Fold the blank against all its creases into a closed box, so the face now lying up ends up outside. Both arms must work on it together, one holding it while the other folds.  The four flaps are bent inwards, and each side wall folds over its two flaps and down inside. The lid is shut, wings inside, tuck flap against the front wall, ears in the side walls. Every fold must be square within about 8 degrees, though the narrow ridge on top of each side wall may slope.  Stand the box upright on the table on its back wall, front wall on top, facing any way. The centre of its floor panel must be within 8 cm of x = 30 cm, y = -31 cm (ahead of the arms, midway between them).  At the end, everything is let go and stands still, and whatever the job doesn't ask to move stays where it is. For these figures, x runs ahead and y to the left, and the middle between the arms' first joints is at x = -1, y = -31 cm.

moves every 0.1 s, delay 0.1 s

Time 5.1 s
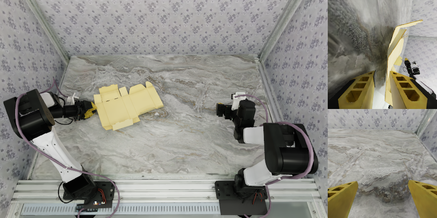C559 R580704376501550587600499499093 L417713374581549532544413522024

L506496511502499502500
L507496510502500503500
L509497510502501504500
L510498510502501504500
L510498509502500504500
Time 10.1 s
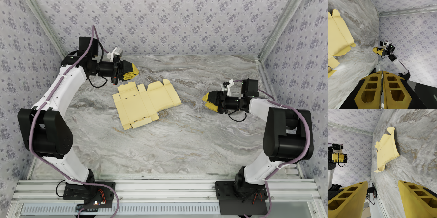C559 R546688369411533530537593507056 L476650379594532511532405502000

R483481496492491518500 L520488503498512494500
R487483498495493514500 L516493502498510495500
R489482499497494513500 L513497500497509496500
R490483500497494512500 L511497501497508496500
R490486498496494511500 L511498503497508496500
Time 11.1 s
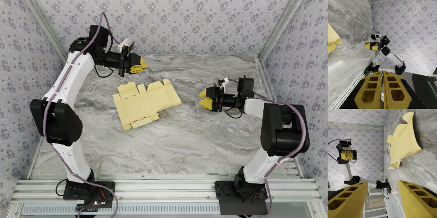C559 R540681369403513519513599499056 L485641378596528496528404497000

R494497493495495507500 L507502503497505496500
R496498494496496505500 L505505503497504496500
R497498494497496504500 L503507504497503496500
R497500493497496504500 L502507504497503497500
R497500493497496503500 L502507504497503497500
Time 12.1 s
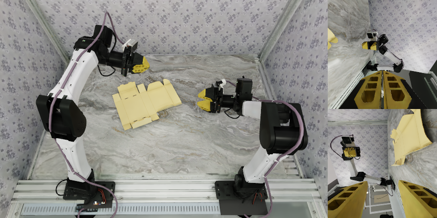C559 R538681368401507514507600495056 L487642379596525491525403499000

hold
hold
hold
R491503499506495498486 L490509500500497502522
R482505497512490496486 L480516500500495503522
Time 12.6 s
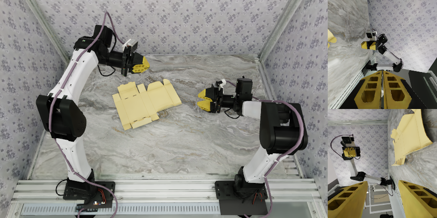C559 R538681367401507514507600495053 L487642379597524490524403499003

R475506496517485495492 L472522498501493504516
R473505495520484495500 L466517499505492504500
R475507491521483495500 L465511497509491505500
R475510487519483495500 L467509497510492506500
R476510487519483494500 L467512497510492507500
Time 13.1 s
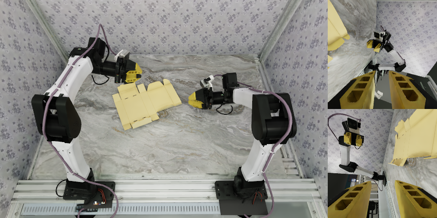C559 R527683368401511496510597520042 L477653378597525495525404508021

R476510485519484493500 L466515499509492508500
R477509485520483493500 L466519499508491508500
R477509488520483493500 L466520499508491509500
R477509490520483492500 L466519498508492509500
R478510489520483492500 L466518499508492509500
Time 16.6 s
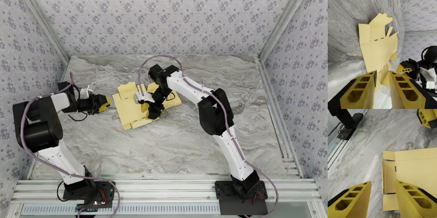C559 R479698357443571459462521590042 L436701375581548534547413512021

R505501497 L498504500
R502501498
hold
hold
hold
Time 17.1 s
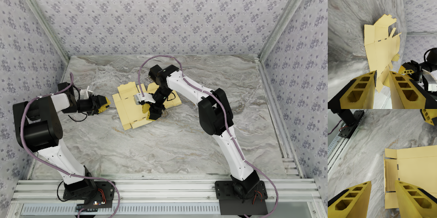C559 R480699356445572458462523589042 L435703375579550534549414513021

R494509497500501501490
R487518493500501502490
R483526491499501502488
R479525490500501503493
R481517495501501503500
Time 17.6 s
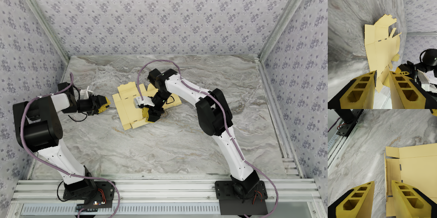C559 R478704354445572457461524589028 L435703375579550534549414514021

R484516496500502503500
R486515497500502503500
R489514497499502502500
R491510497499502502473
R493507498499502502473
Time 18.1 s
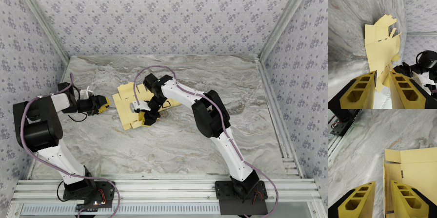C559 R474708352444572458461522589018 L435703375579550534549414514021

R495505499499502501491
R496503499
R496503499
R497503498
R498502498
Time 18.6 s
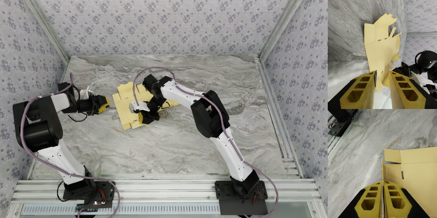C559 R473709352444571458462522590001 L435703375579550534549414514021

R498499499
R498498499
R499498499
R500495500498499505500
R501493500496499508500
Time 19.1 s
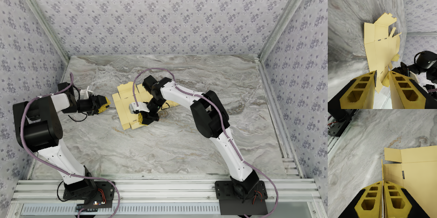C559 R473710352443571459463523590001 L435703375579550534549414514021

R503492501495499511500
R503491501495499513500
R505489505496500514500
R506485508497500515500
R506483509498500515500
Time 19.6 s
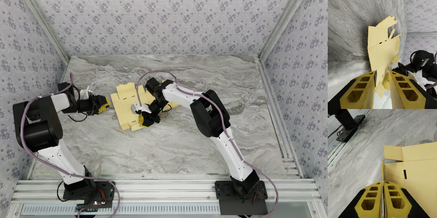C559 R473710350437561452460527588001 L435703375579550534549414514021

R506482509499500515500
R505484508501500512500
R504486508502500508500
R503488507504500505500
R503488507505500504500
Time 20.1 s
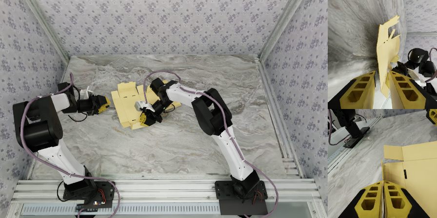C559 R474709350430550449457527586001 L435703375579550534549414514021

R503488507505500504500
R503489507505500503500
R503489507505500503500
R502490506504500502500
R502490505503500501500
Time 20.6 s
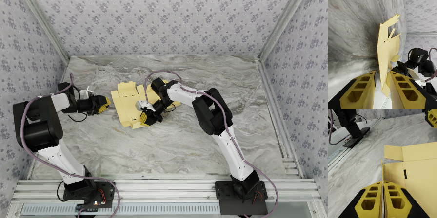C559 R474708351429550450456525586001 L435703375580550534548414514021

R500492502
R499495500
R499497500
hold
hold
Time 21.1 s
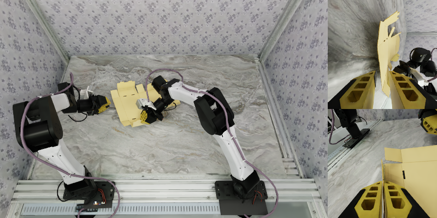C559 R475706352428549451456522587001 L435703375580550534548414514021

hold
hold
hold
hold
R500502499
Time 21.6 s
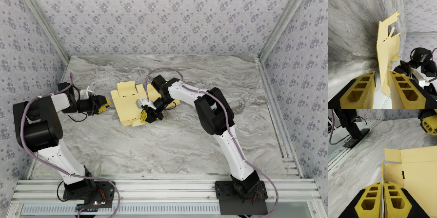C559 R475706352428550451456522587001 L435703375580550534548414514021

R499502499
R500502499
R500502499 L500503503499500498500
L500507506499500497500
L500509509498500495500
L499507514499500495500
L499504518501500495500
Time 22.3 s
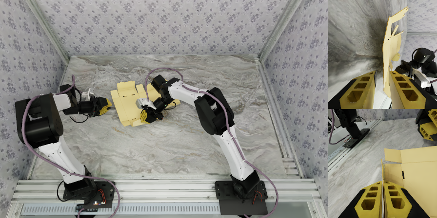C559 R475706352429550451456522587001 L436707375582548531545413518021

L499502519502500495500
L505501517502500496500
L511499516502500498500
L515497515503500499500
L517497514503500500500
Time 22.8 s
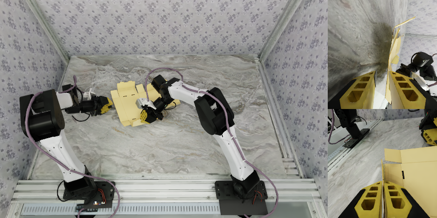C559 R475706352429550451456522587001 L436710379584545531540411520021

L516499511
L511500507
L510502505
L510503504
L512504504
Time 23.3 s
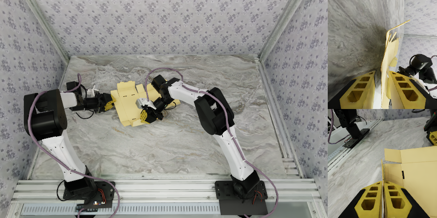C559 R475706352429550451456522587001 L440709383584543533539410518021

L513504504
L510504504
L507505502500500501479
L505505501500500502479
L504506500500500502492
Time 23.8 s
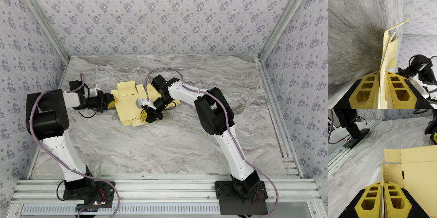C559 R475706352429550451456522587001 L443709384584542533539409517005

L504505500
L504505499
L504505500
L504505500
L503503500
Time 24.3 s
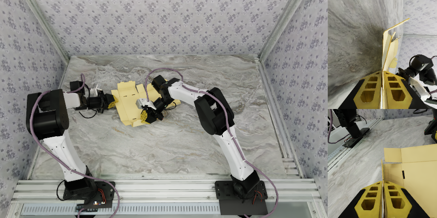C559 R475706352429551451457522587001 L443709384584543533539410516001

R498498500 L501502500
R498498500
R498498499 L498501501
R498498499 L498501501
R498498499 L498501500
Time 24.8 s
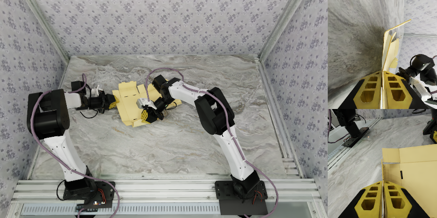C559 R475706353429551452457522588001 L444710384584543532540410517001

R498498499
R498498499
R498498499
R499498499
R499499499
R499499499
R499499499
R499499499
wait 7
R499499499500500501535
R499499499500500501535
R501502500501500499523
R504506503501501496500 L502497499
R506507504502502495500 L503497499
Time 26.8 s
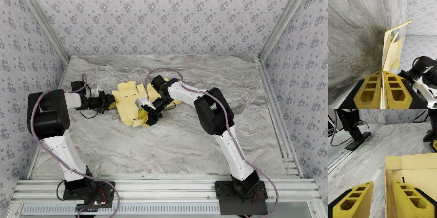C559 R473704352427547450454521586034 L443711384583546533542411518001

R506507504502502495500 L503497499
R512495508502502496507 L502497499
R518482512502501496507 L502497499
R525470514504501498518 L502497499
R528460519507501501514 L502497499
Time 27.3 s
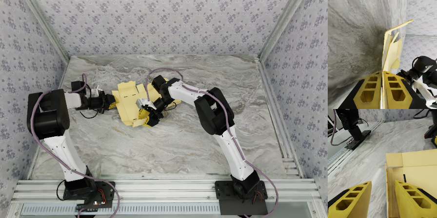C559 R475704352428548450456523587044 L443711384583546533542411518001

R532457517515502504508 L502497499
R532452514522502507500 L502498499
R532451511525503509500 L501498500
R529455514527504510500
R529471517517510508500
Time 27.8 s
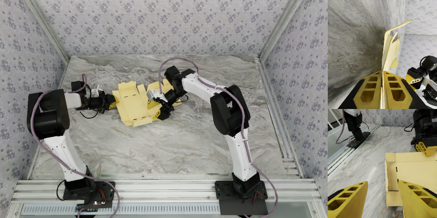C559 R487691356424551460459509591055 L444710384584544532541410517001

R531485517506515506500
R531492516498519505500
R530491516494521505500
R528485515492522507500
R527479515493522508500
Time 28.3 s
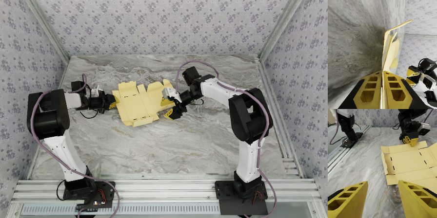C559 R500691358417550475476508597055 L444710384584544532540410517001

R525478515493521509500
R522478514494519508500
R517480513496516507500
R510481510499510506500
R509482509500508506500
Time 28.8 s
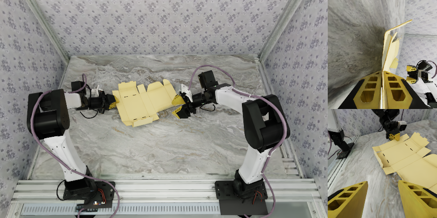C559 R510690361411544492503523597055 L444710384584544532540410517001

R509483508500507505500
R511484507500508505500
R511484507501507505500
R510484506501507505500
R510484507501507504500
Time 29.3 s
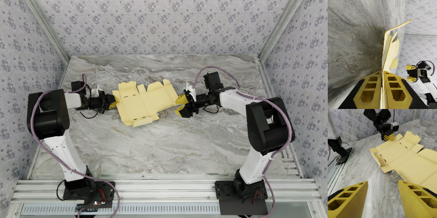C559 R514689362409542498511528595055 L444710384584544532540410517001

R508484506502506504500
R506484506504504503500
R503485505505502503500
R502486505505501503500
R502486504505501503500
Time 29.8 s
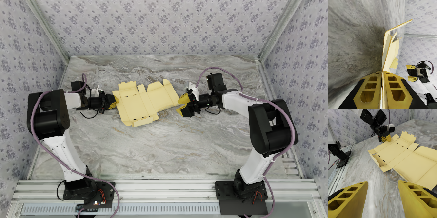C559 R516689363409541502516532593055 L444710384584544532540410517001

R502486504506501502500
R502488503505500502500
R501491502504500502500
R501497501
hold
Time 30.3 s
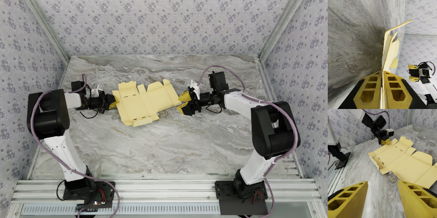C559 R516685364408538504516528595055 L444710384584544532540410517001

hold
R504500500493502501500 L505488499
R508499500487504503500 L510476498500500499500
R511499501481505505500 L513463498501500498500
R511499499477506506500 L516452498503500498500
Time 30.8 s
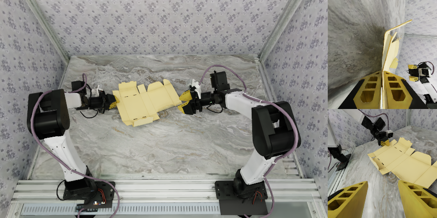C559 R517685365407537505517530594055 L444710384584544532540410518001

R510500498474506507500 L516447498504500498500
R510502497472506507500 L516448497503500498500
R510503497471505507500 L518451495
R511505497471505507500 L521450495501501498500
R510507496470505507500 L523449496501502498500
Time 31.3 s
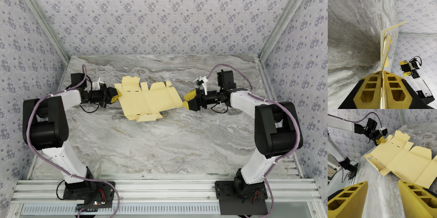C559 R523681366404529505521554581055 L451693383585541532538409517001

R510508497470505506500 L524448496501503498500
R507511497475504504500 L517461497
R507512497475504505500 L517462495501502499500
R508513497473504505500 L519460494501502499500
R506514497477503504500 L516464494
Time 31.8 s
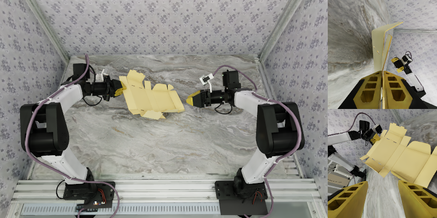C559 R526679366403522505520573565055 L459680382588539528536408515001

R507512499478504505500 L519458494503502499500
R507512499476504505500 L519456494503502499500
R506512499479503504500 L515463496503501499500
R507509502479504505500 L520461495503506498500
R508509502478504506500 L523460495503509496500
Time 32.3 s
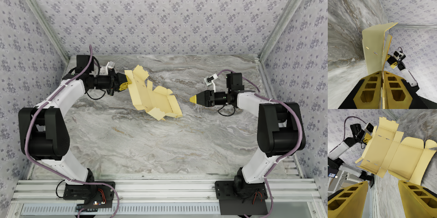C559 R530679366402518506519586547055 L466669382590538524535407513001

R507510501481503505500 L520466495503509496500
R508509502480504505500 L524471494502512495500
R508509502479504505500 L526477493499514495500
R506510501481503504500 L522483495499512496500
R506508502482504505500 L523480493500513496500
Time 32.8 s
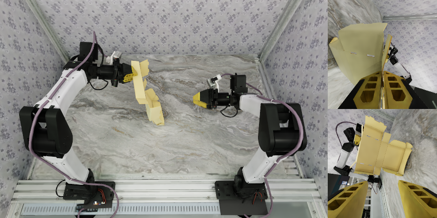C559 R533679366401513509515595527055 L475655382594532514532405506001

R506507502482503505500 L520480491500512496500
R506508502482504505500 L521479494501512496500
R505504504488502503500 L515487492500509497500
R504505503489502503500 L513490492500508497500
R503505503490502502500 L511492494499507497500
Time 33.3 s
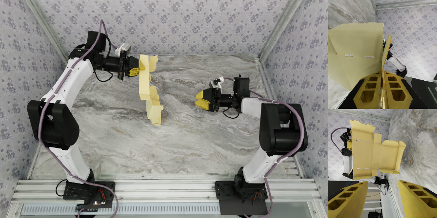C559 R535679366401510511511599510055 L482647380596529502529404502001

R503505503490502502500 L511491496500507497500
R503506502491502502500 L511491496501507497500
R503506502492502502500 L510493495501506497500
R503506502493501501500 L509493495501506498500
R502505502494501501500 L509494495500505498500
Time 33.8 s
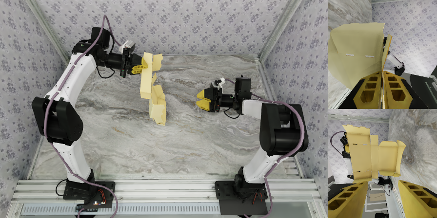C559 R537679367401508513508600501055 L486644380596526496526404500001

R502504502494501501500 L509493496501505498500
R502504503494501501500 L507496496500504498500
R502505502495501501500 L505497497500504498500
R501506502497501500500 L503499497500503498500
R500506501 L502500497
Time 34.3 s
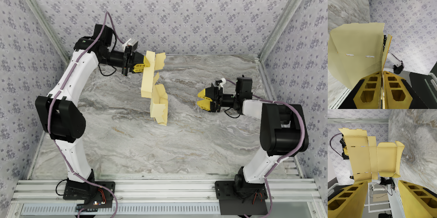C559 R537679367401507513507600497055 L488642380596525492525403499001

R500506502 L502501497
R500506501 L502501498
R500506501 L502501499
R500506501 L502502499
R500506501 L502502499
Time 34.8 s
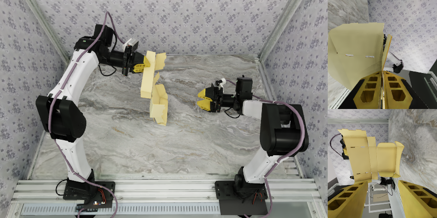C559 R537679367401507513507600497055 L488641379597524491524403498001

R500506501
R500505501
R500504501
R500502501 L499502501
L499502501
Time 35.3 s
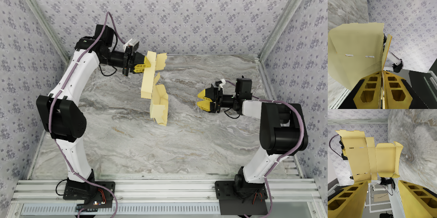C559 R537680367401507513507600495055 L488641379597524490524403498001

L499502501
hold
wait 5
R487493505
R475486510500500499500
R467481513
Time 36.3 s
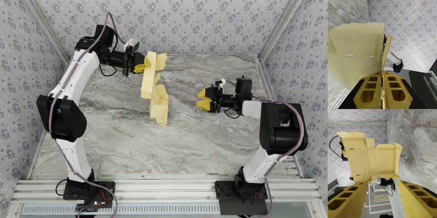C559 R537680368401508514507600495055 L488642379597524490524403498001

R461476515500501499500
R462473519
R465470523501503499500
R464466526503504499500
R463467526503504499500
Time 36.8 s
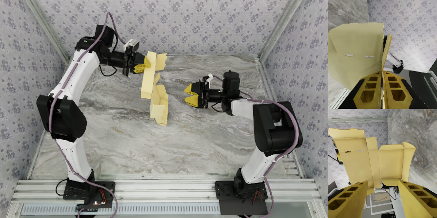C559 R522675371401511512510599492055 L488642379597524490524403498001

R463470523501504499500
R463472522500503498500
R463473522499504498500
R464475521499504498500
R467482528498504498500
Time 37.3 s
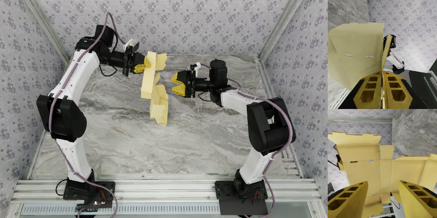C559 R509666377402512513511599496055 L488642379597524490524403498001

R471488536497503499500
R476492541498503499500
R484494541498503499500
R490493539
R494491539
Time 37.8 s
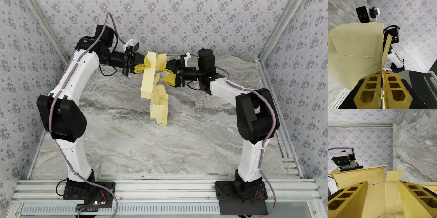C559 R498664391402514515513599494055 L488642379597524490524403498001

R496491540
R500492512
R505494485
R506493468
R503482458503499501500
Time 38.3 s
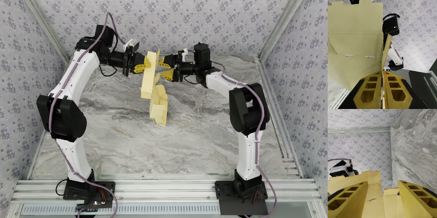C559 R497669398403517515515598488055 L488642379597524490524403498001

R498465457509500503500
R497459460512500504500
R493462458511500504500
R493468458510500504500
R494473460508501503500
